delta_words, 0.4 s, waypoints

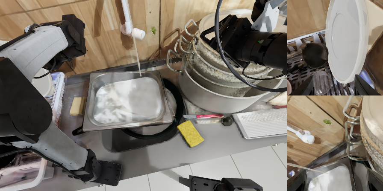R 166 234 299, -36 44 82, 77 64 -1, 69. L -417 311 361, -96 27 4, 8 16 98, 46. Camera 716, -7 86 51, 100 9 0

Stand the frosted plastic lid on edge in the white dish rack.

done
